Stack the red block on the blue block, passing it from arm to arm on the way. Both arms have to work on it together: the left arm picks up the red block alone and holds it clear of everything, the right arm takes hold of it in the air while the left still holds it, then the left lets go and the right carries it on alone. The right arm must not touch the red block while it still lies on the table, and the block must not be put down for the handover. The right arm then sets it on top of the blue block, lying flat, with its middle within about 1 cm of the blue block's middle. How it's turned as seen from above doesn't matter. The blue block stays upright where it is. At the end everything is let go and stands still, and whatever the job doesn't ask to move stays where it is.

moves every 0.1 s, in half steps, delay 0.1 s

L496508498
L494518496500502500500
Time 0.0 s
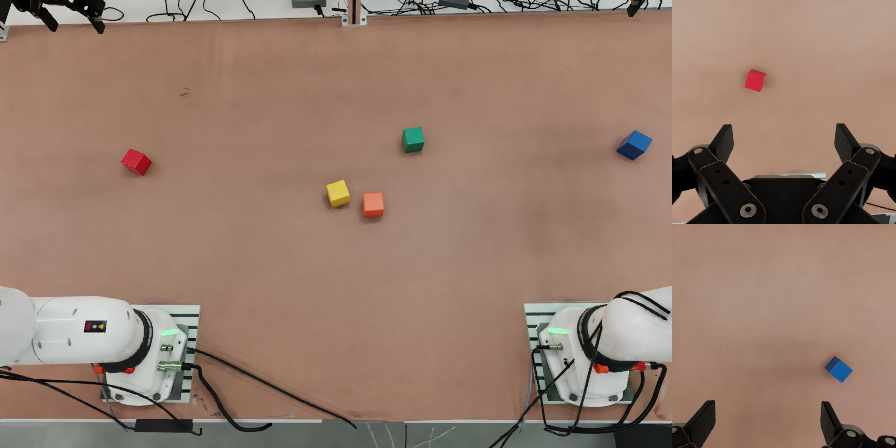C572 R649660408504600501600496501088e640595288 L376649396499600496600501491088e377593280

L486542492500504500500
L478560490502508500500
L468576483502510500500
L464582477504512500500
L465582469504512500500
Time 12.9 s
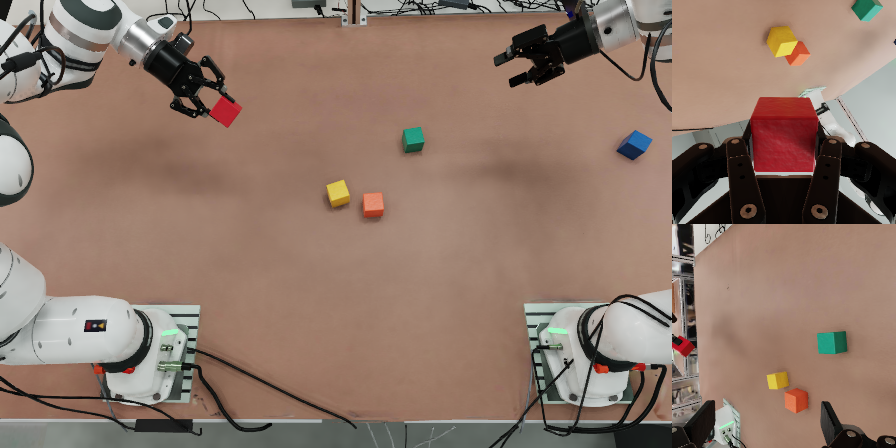C572 R579684392420560499560580500088e638594284 L438693382575550458565455562050e378603305

R424524491503504530500 L592534514466468491490
R426526493503504530500 L592538512466468493490
R426524493503502530500 L592540512466468493490
R426522493503502530500 L592540512466468495490
R426520493503502530500 L592540510466468495490
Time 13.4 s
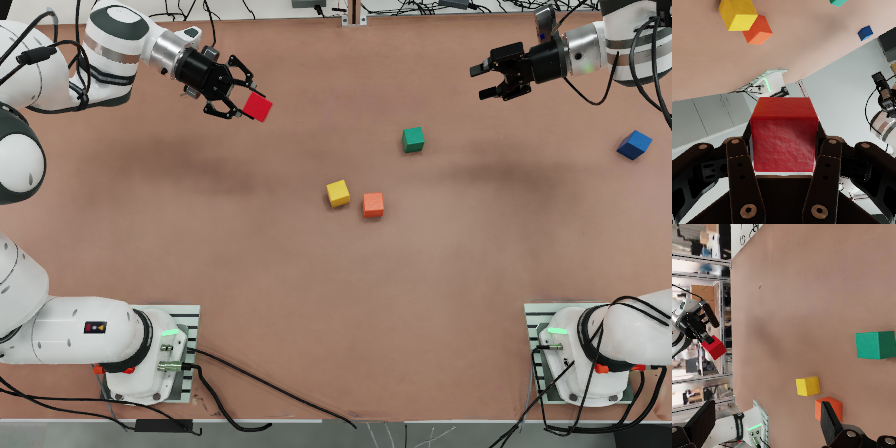C572 R567688390411545500545589499088e636596288 L455692383586535462550460576050e380605308

R424518491501502532500 L592540510464468495490
R424516491501502532500 L592540510464468493490
R424514491501500532500 L590542510464468493490
R424514491501500532500 L590544510464468493490
R424512493503502532500 L590546508462470495490
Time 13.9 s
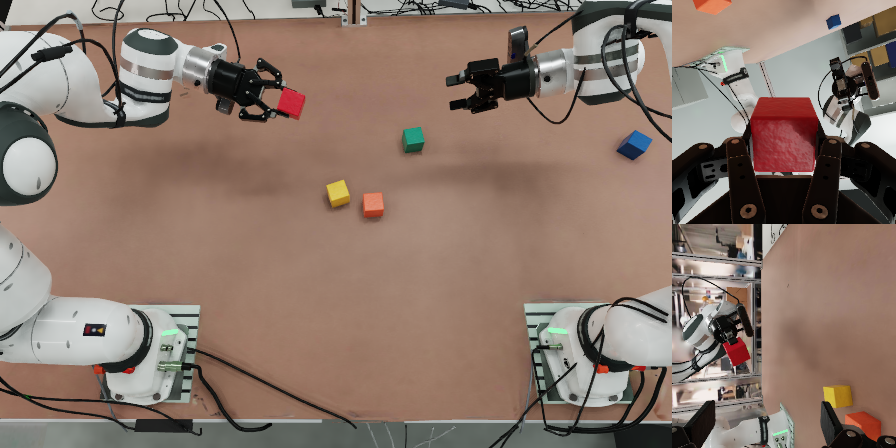C572 R553692388404529500529596499088e633598295 L474691384594519472533469589050e383607309

R424512495503502532500 L590546508462470495490
R424512497501502532500 L590546508462470495490
R424510499501502534500 L590546508462470495490
R422506503501502530500 L590546506462472495490
R426504509504502526500 L584548506464474495490
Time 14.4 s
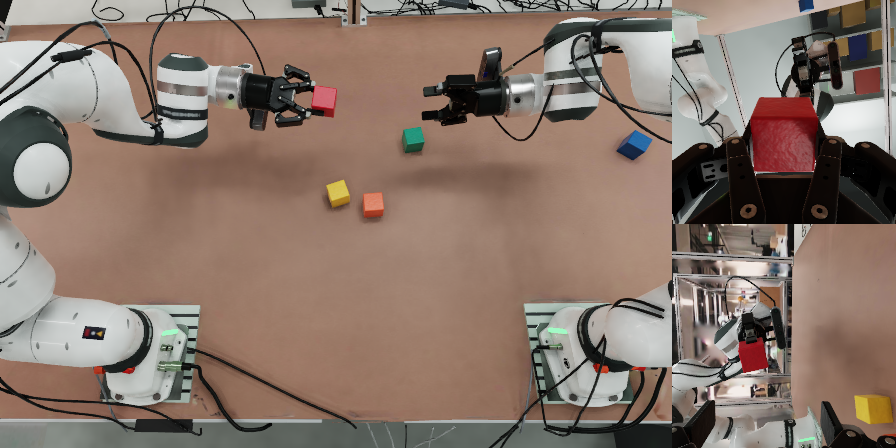C572 R538696384400509500509600499088e630603304 L494690385599503488513484598050e388609311

R442500513504502520500 L562548505470480499490
R452496513504502514500 L550550505474484504490
R462492515502502508500 L540550507478488506490
R468490513502504506500 L538548509480490506490
R472490513504504506500 L536548507482492508490
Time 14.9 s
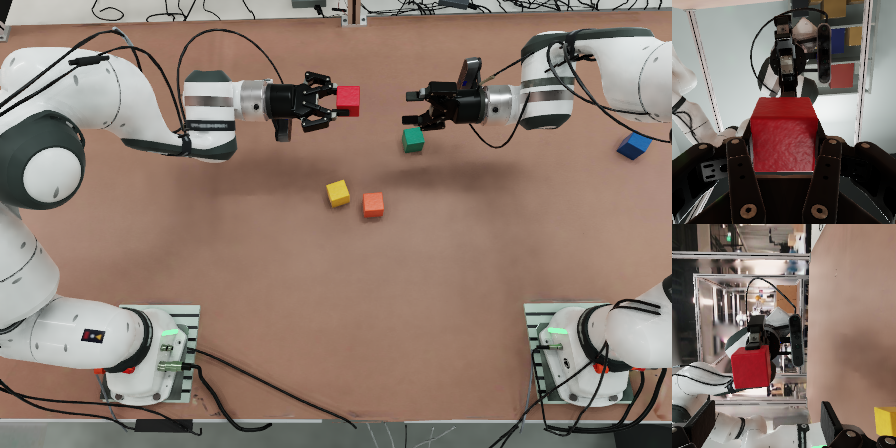C572 R529697384400502499502600499088e627607309 L504690385600497496504493600050e391610313

R474492512502504504500 L534548509482492508490
R478496514 L530548511484494508490
R482498514 L528546513486496508490
R484500516 L526548512488496510490
R484500516 L526548512488496510490
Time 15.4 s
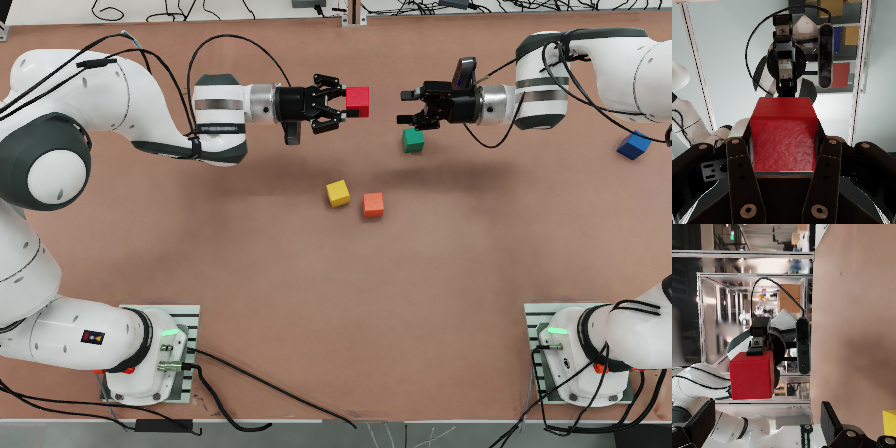C572 R527696383400501499501600499088e626607310 L509690384600496497502495600050e393611313

R482500516 L526548512488496510490
R484500516 L522548510488496510490
R486500514 L516548510488496510490
R488500514 L510548510488496510490
R490500514 L506548510488496510490
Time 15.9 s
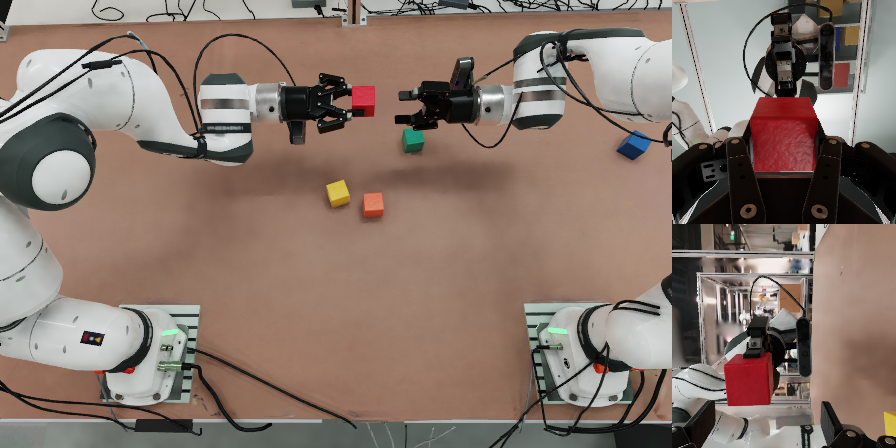C572 R526696384400500500500600499088e626608310 L512690384600496497502495600050e394612314

R492500512 L506548510488496510490
R494500508 L506540508490498508490
R498500504 L506528506492498504490
L504514504
L500504504
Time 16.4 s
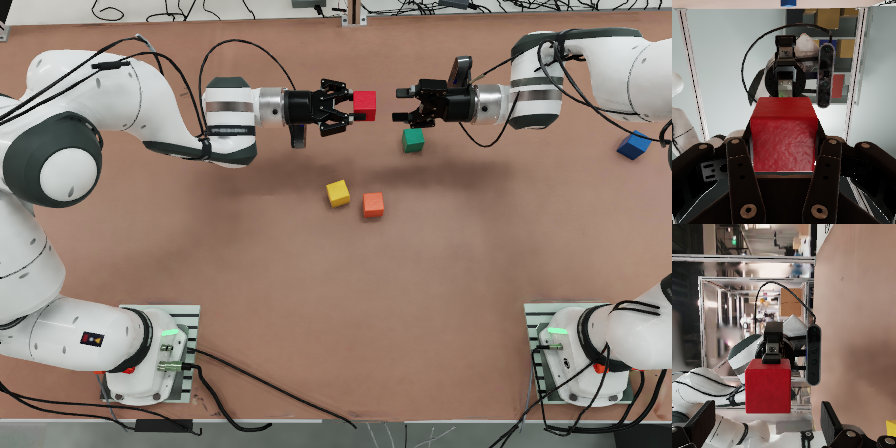C572 R525696385400500501500600499088e625608310 L513697386600500499501501600050e395614315

L498498502
L496494500
L496496498
L496496496
L498496496
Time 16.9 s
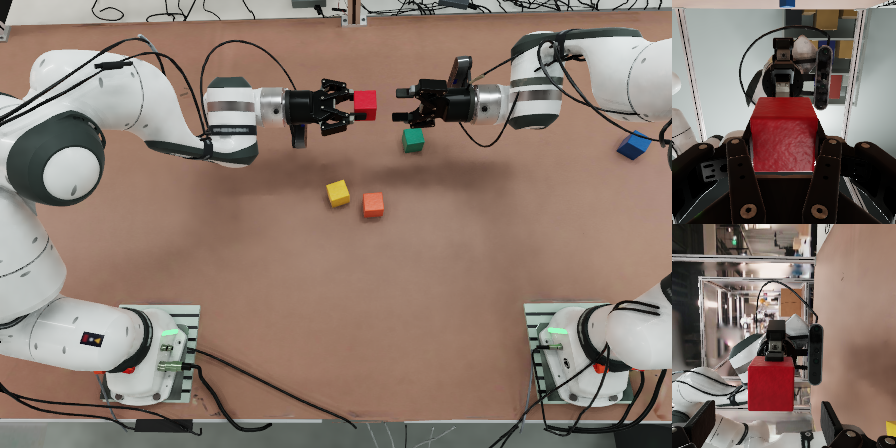C572 R525696385400500501500600500088e625608310 L513697386600500500500501600050e395614316

L498496496
L498496496
L498496496
L496496496
L496498496
L496500496
L496500496
L498502494
L498502494
L498500496
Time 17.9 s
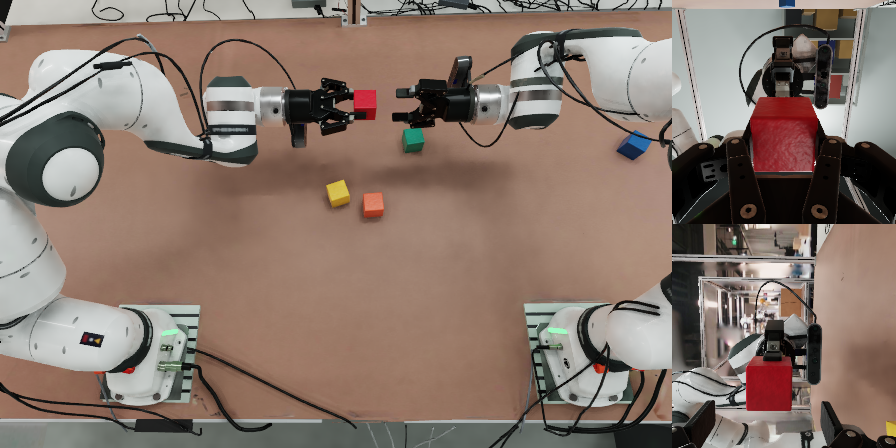C572 R525696385400500501500600500088e625608310 L513696386600500500500500600050e395614316

hold
hold
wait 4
R484496502
R466494503
R448494503
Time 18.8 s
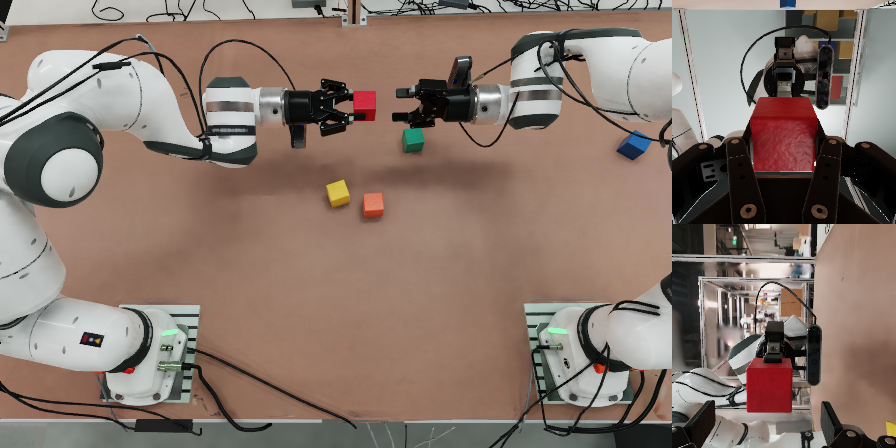C572 R524696385400500501500600499088e625608310 L512696386600500499501500600050e395613315

R438496503
R436498503
R444502505
R456506507
R464508511
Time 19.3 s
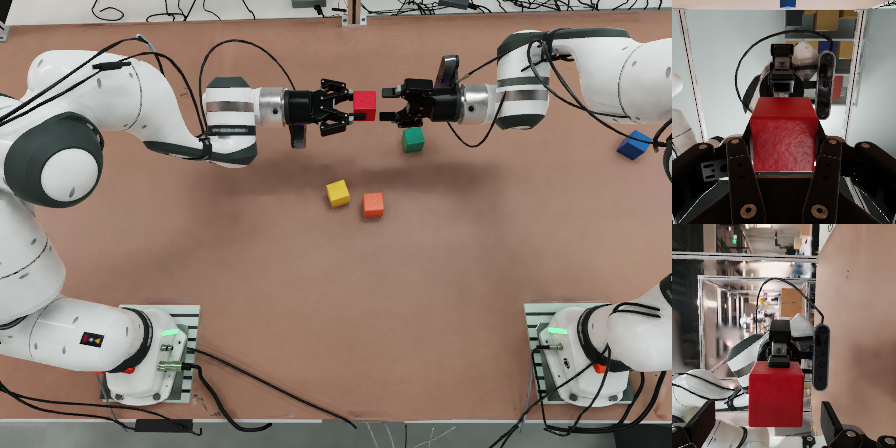C572 R516694384400500501500600501088e623608310 L512696386600500499501500600050e395613315

R468510511
R468510511
R466510511
R464508509
R466508509
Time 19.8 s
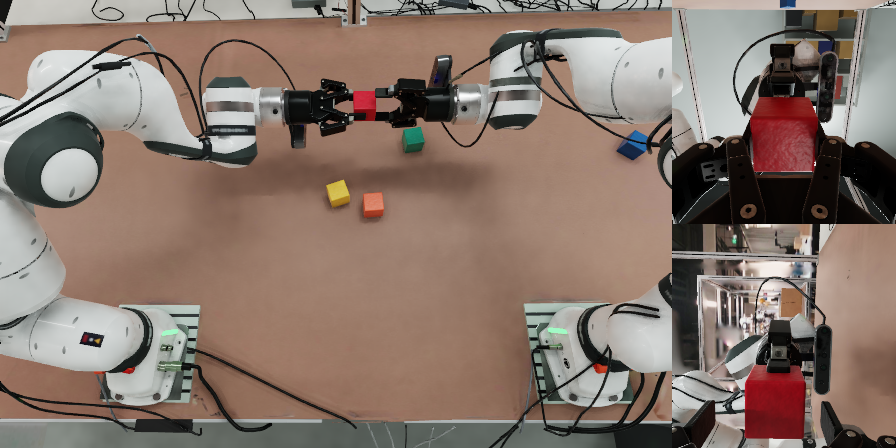C572 R513694384400500501500600500088e622609310 L512696386600500499501501600050e395613315

R472508509
R478508510
R482508510
R484508510
R486508508
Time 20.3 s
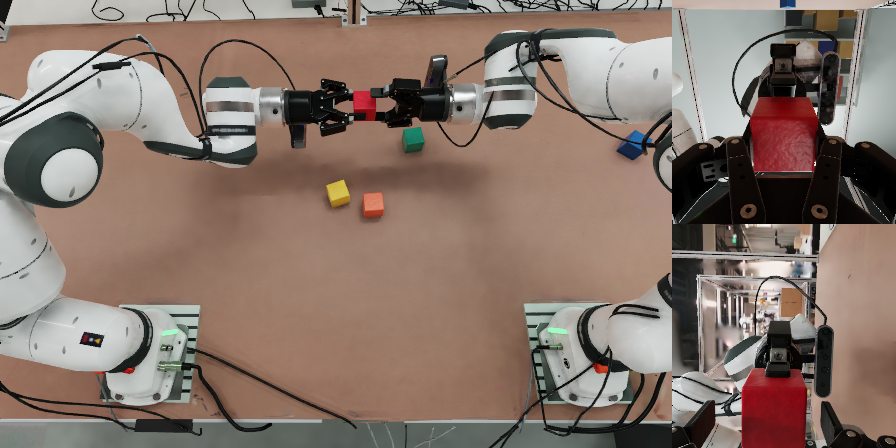C572 R511694385400500501500600501088e621610311 L512696386600500499501501600050e395613315

R490506506
R494504504
hold
hold
R502496498
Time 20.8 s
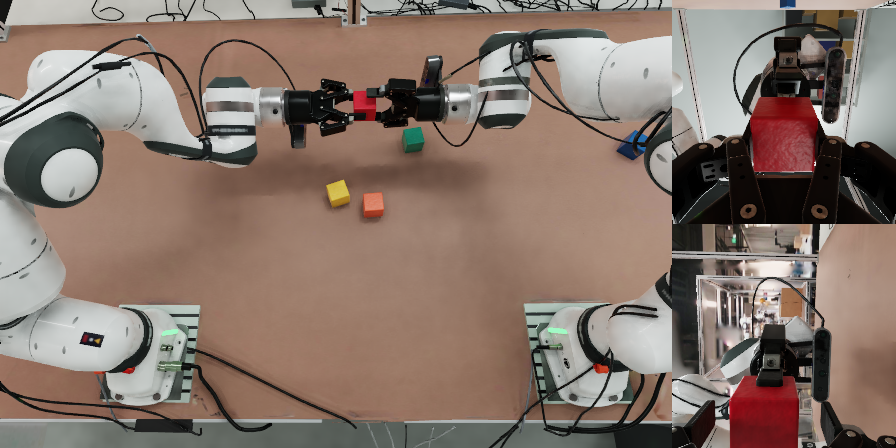C572 R509696386400500501500600500088e620612313 L512696386600500499501501600050e395613315

R504496498
R504496498
R504496498
R504496498
R504496498
R504496498
R504496498502500500460
R504496498502500500460
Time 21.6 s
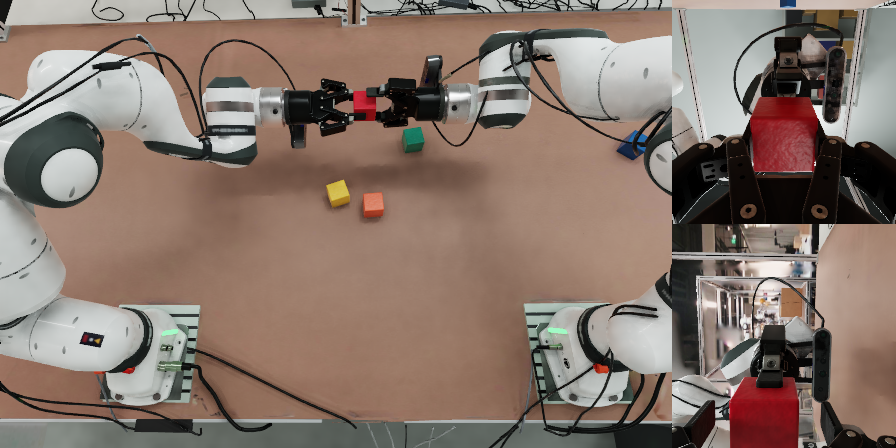C572 R509696386400500501500600499088e620612313 L512696386600500499501501600050e395613315

R504496498502500500460
R504496498502500500460
R504498496500500500460
R504498496500500500460
R504498496500500500460
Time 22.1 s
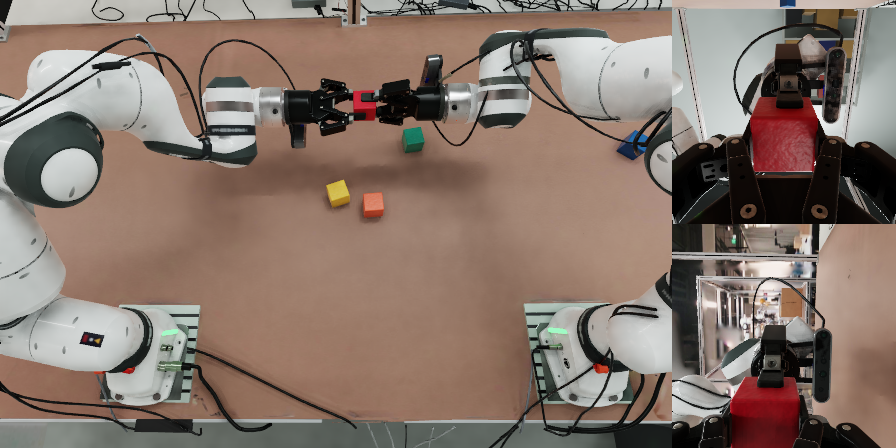C572 R509695386400500501500600500049e620611313 L512696386600500500500501600050e395613315

R502498496500500500460
R502498496
R502500496
R502500496
hold
L500504502500500500538
L498504502500500500538
L498504502500500500538
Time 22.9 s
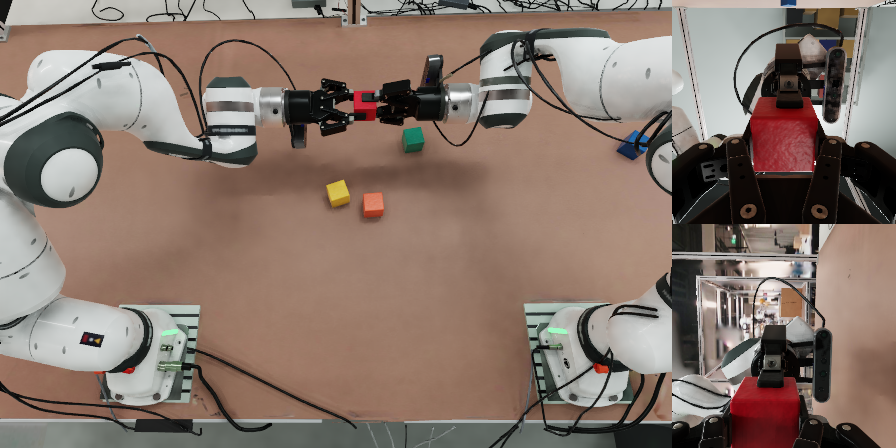C572 R509695386400500501500600499049e620611312 L513696386600500499501501600056e395613315

L498504502500500500532
L500504500500500500520
R500498504 L502502498500502500508
R498498504 L504500498
R498498504 L504500498
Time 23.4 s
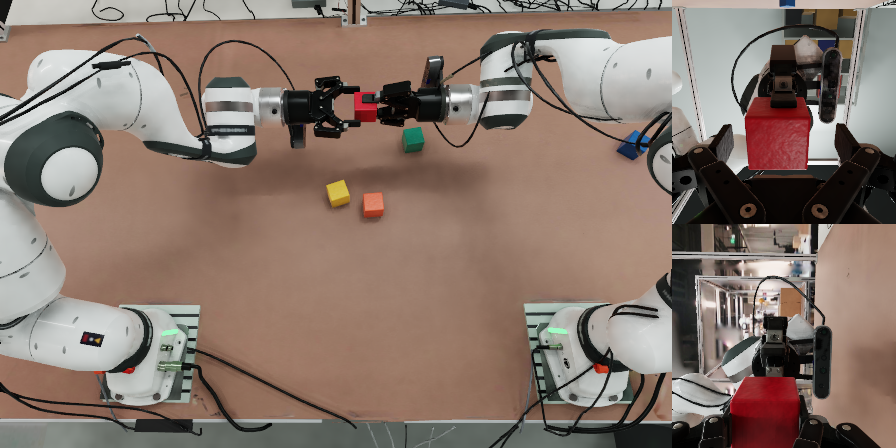C572 R509695385400500501500600499049e620611312 L512696386600499499501501600088e395614316

R498498504 L504500498
R498498504 L504500498
R498498504
R498498504
R498498504
R506498504 L498500500
R514500502 L492500500
R536500501 L478500500
R554500499 L462502499
R578504493500498492490 L444502499
R594506486500496486490 L428502495
R604508476500494478490 L420500491
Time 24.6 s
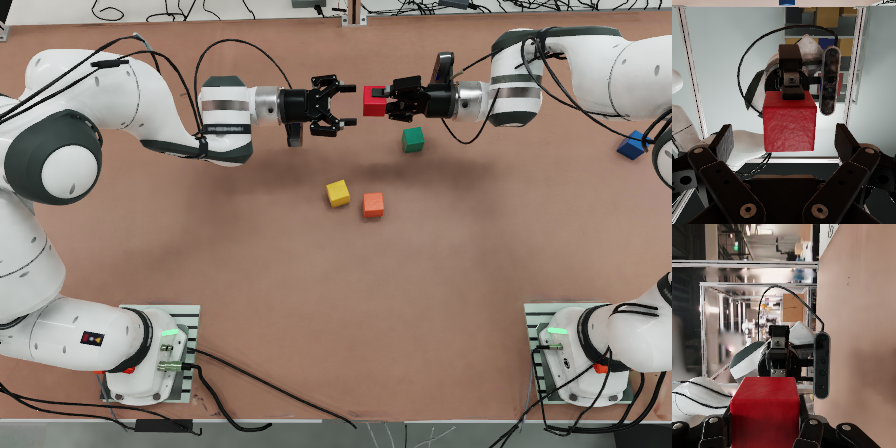C572 R518695389400501504501600500049e623609311 L508696388600498499501501600088e393614316

R607504472500494474490 L416498486
R605504470497494472490 L416494482
R605508470497494470490 L416490480
R603514472495494468490 L422490479
R603518474495496466490 L428490479
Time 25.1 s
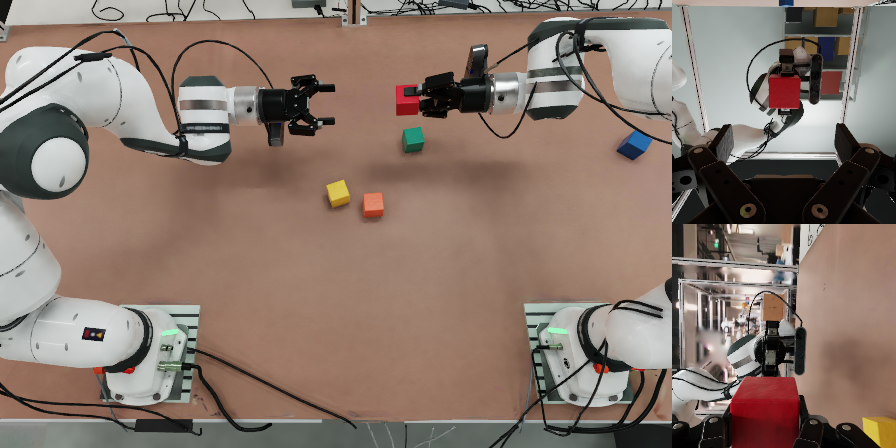C572 R537695388401514503514599501049e629604304 L495697389600498499501501600088e389612316

R602520478495496466490 L442490479
R602522480495496466490 L456490479
R602522480495496468490 L470492477
R604522482495496468490 L478492478
R604522482495498468490 L482492480
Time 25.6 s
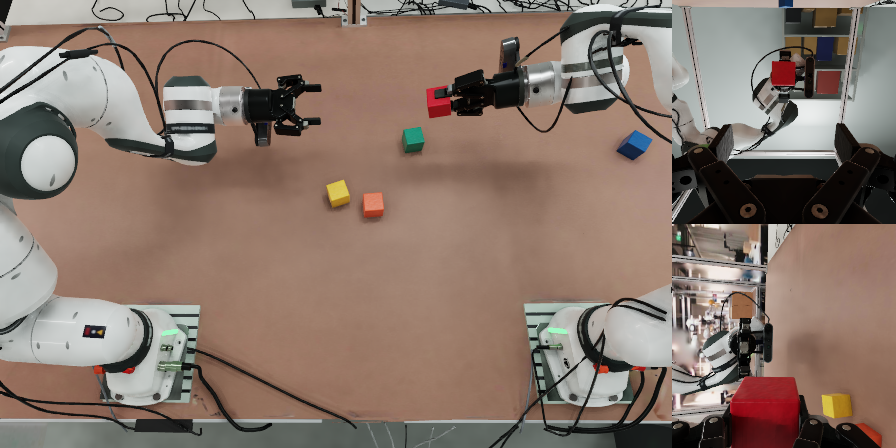C572 R555698388405530503530595501049e633599297 L490697388600498499501501600088e387611314

R604522484495498468490 L482492480
R602520484495498468490 L482492482
R602520482495498468490 L484492484
R604520484497498468490 L488492488
R604520484497498468490 L494496494
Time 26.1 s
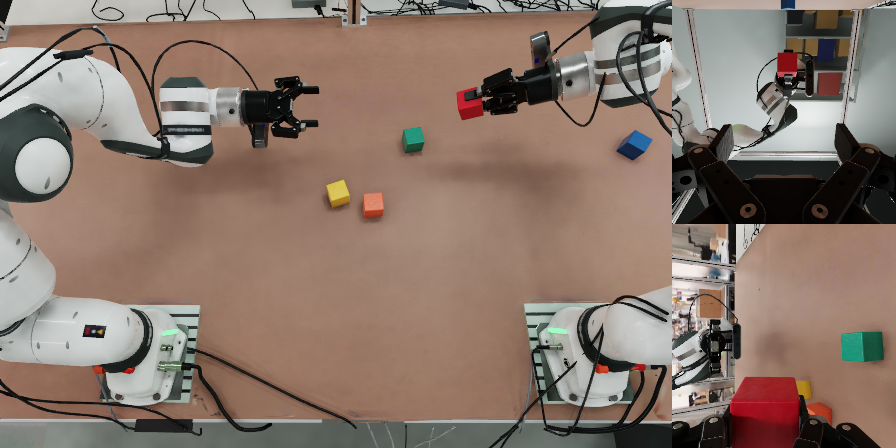C572 R573700388411545502545589500049e637597292 L488696386600499499501501600088e386609313

R604520484497498468490
R604520486495498468490
R606520486495500466490 L502504504
R606520488495500466490 L502504504
R606518488497500468490 L502504504
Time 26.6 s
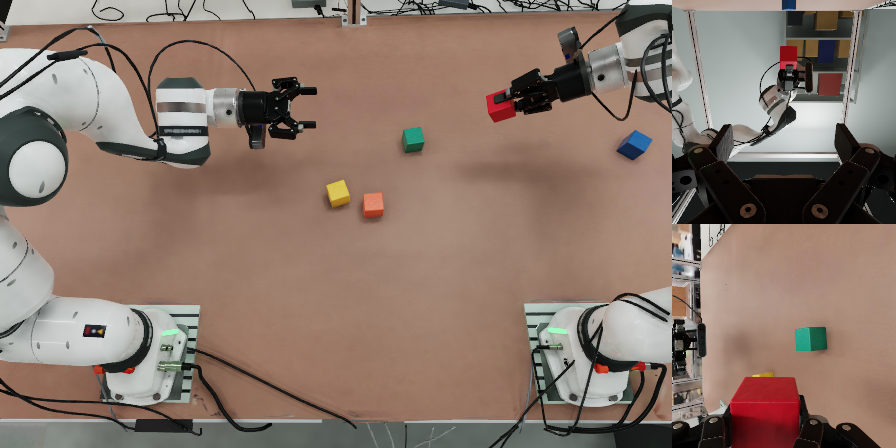C572 R591703388420559502559580500049e639596288 L487696385600500499501500600088e386608311

R604516490497500468490 L502504504
R606516490497500468490 L502504504
R606516490497500468490 L502504504
R606516492497500468490 L502504504
R606516494497500468490 L502504504
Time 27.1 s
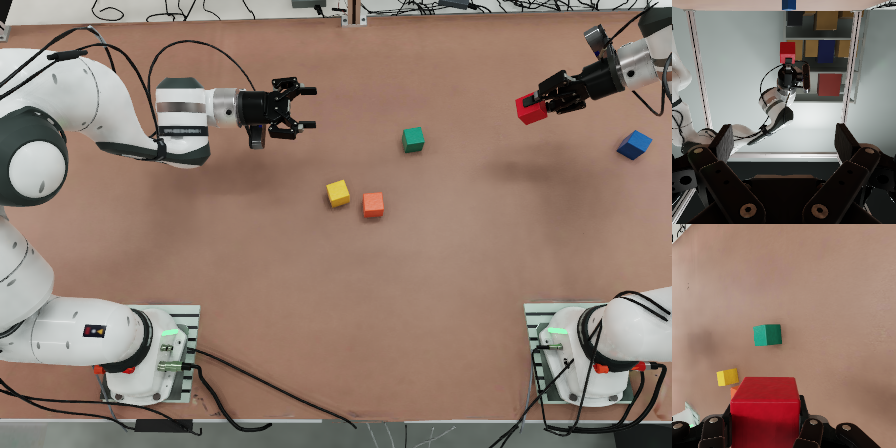C572 R610706387430571502571570500049e642595285 L487696385600500499501501600088e386608311

R608514496497500466490 L504502504
R608514500497500466490 L504500504
R608512502497500468490 L504498504
R608512502497500468490 L504498504
R610512502497500468490 L502498504
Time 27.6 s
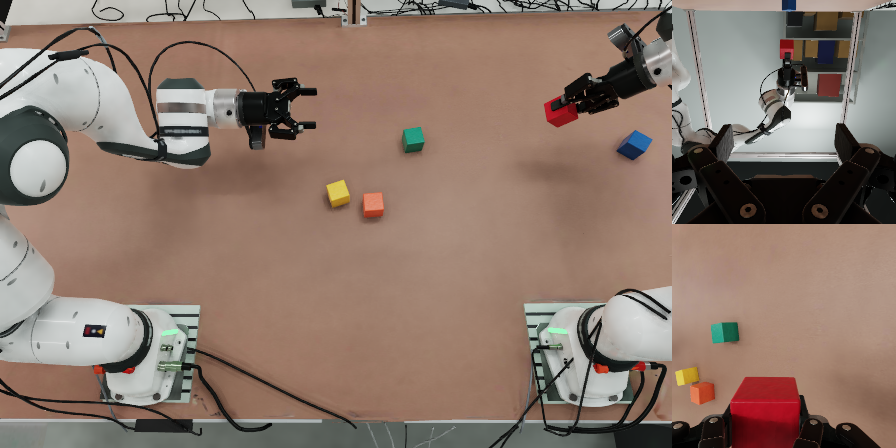C572 R628708387443582502582557500049e643594284 L487696386600500499501501600088e386608312

R610512502497500468490
R610512502497500468490
R610512504497500468490
R612512504497500466490
R612514506497500466490
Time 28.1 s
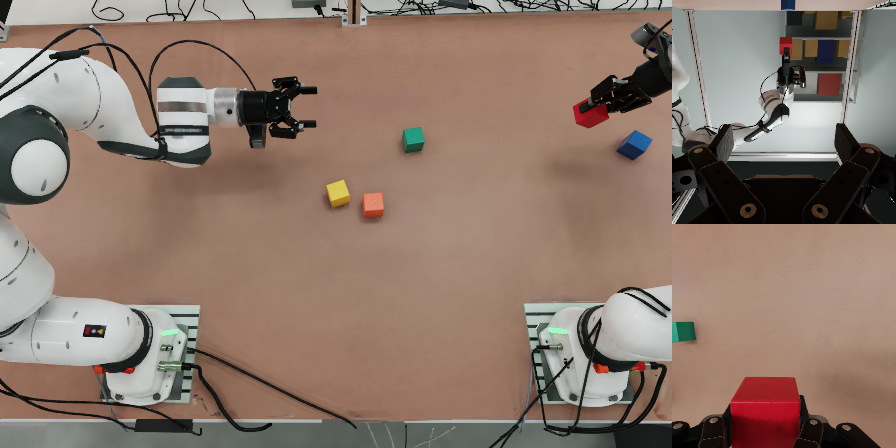C572 R646710387457590502590543499049e645594283 L487696386600500499501501600088e386609312

R612514506495500466490
R612516506495500468490
R614518508495500468490
R616520510497498466490
R618526512495498466490
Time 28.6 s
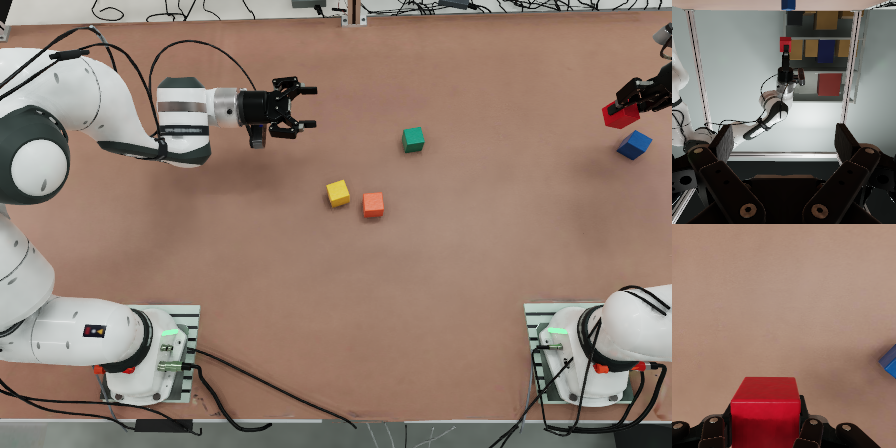C572 R664711386472596502596528499049e646594284 L487696386600499499501501600088e386609312

R618528514495500466490
R616534514495500466490
R616540514495500466490
R612550514495500466490
R602554514495500468490
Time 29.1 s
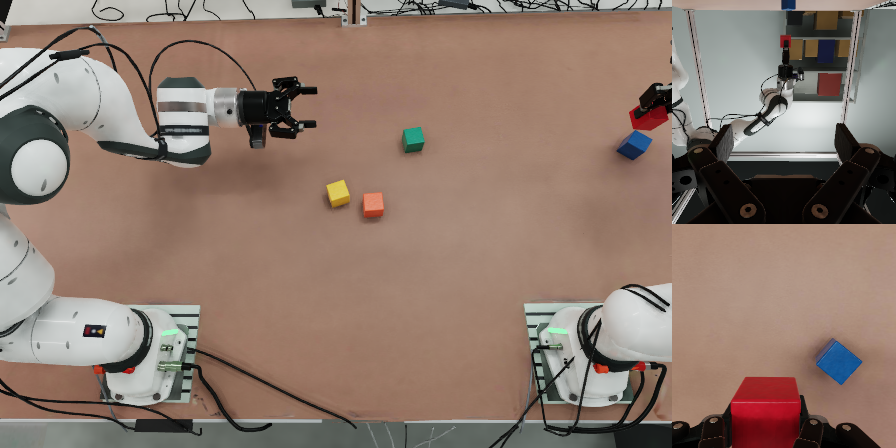C572 R682716386488599502599512499049e648595287 L487696386600499499501501600088e386609312

R580546513494500474490
R562548513494498480490
R552546513496498486490
R546546513496498488490
R544542513496498488490
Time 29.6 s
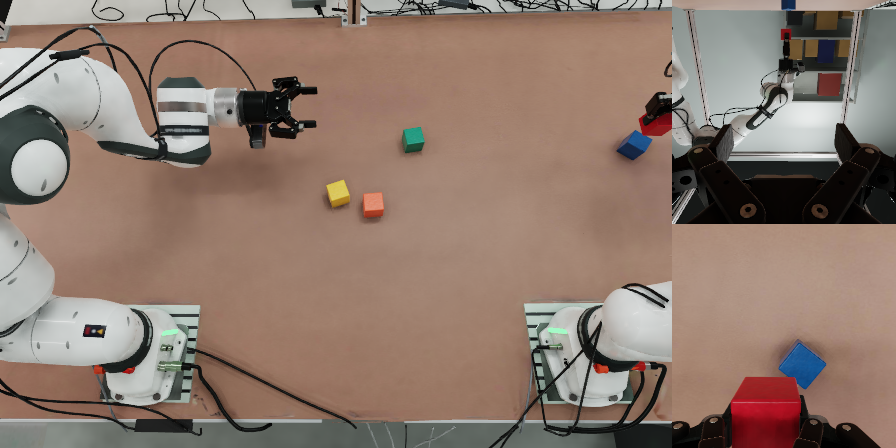C572 R690723387496600502600504498049e649597292 L487696386600499499501501600088e386609312

R540538511496496490490
R534532511496496490490
R530530513496494492490
R528528513496494492490
R526528512498494492490
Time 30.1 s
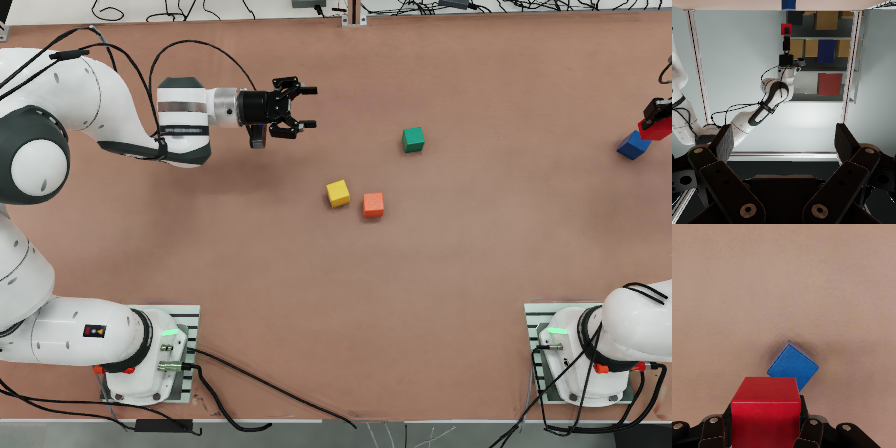C572 R692728387497600501600503497049e649599295 L487696386600499499501501600088e386609312

R526528512498494494490
R524524510498494494490
R522518510498494494490
R520514512498494494490
R518510512498494494490
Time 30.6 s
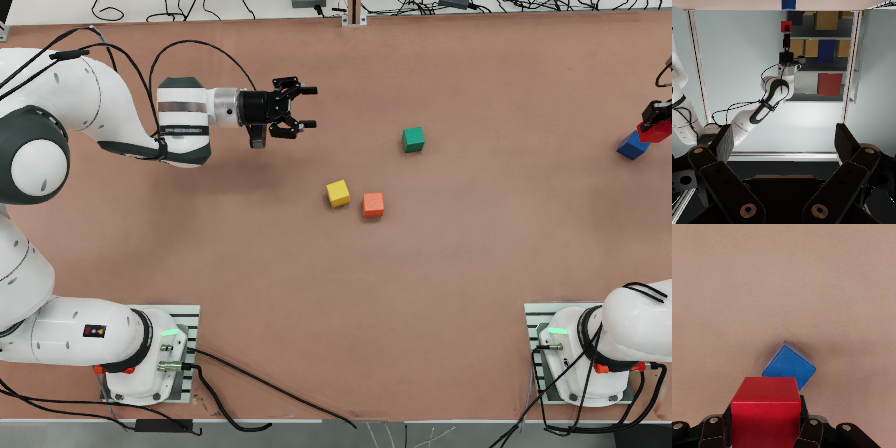C572 R693730387498600501600502496049e650600297 L487696386600499499501501600088e386609312

R518510512498494494490
R518510512498494494490
R516510510498494496490
R514510506498494496490
R512506502
R508502500
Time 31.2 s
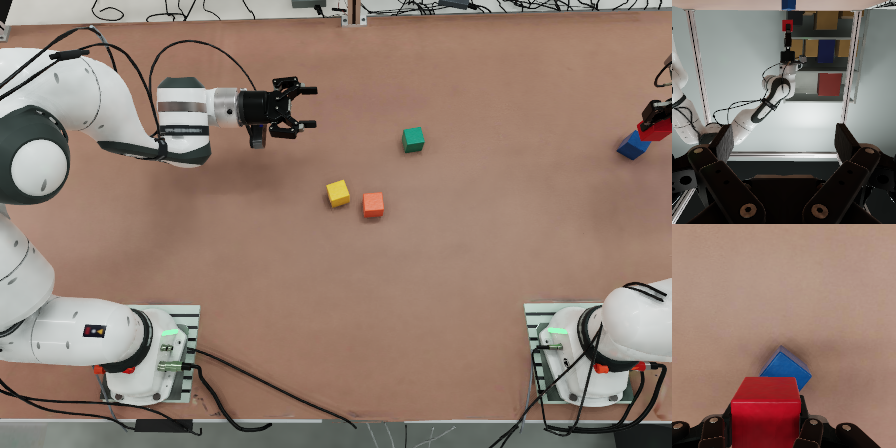C572 R695732388500600500600500499049e650601299 L487696386600499499501501600088e386609312

R502498498
R498494498
R498494496
R496496496
R496496496
R496496496
R496496496
R496496496
R496496496
R500504498
R504512500
R508526502
R508536504
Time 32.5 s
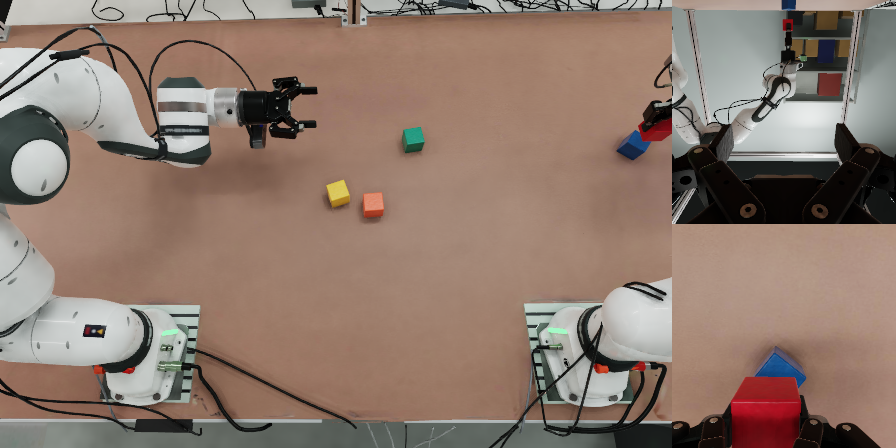C572 R697732388500600500600500500049e651601300 L487696386600499499501501600088e386609312

R508542506
R504546508
R500546508
R498544510
R498540510
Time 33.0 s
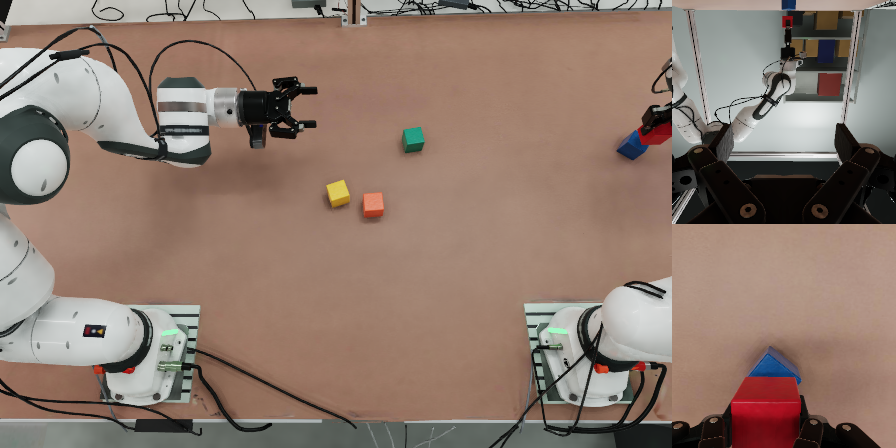C572 R698737388501600499600499500049e651602302 L487696386600499499501501600088e386609312

R498534510
R496532510
R496532510
R494528510
R494524510
